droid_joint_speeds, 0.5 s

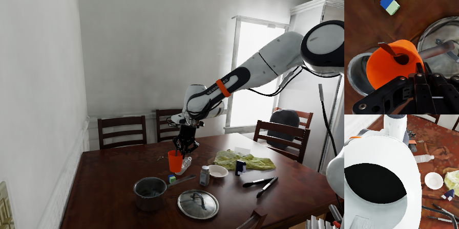R joints -50 18 42 -118 -7 137 -113, 607 -85 216, 10 6 -99, -94 -31 -12, 6. Camera 182 574 601, 59 -78 -22, -79 -61 3

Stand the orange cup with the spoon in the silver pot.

[0.29, 0.16, -0.04, 0.13, -0.19, 0.02, 0.35, 1.00]
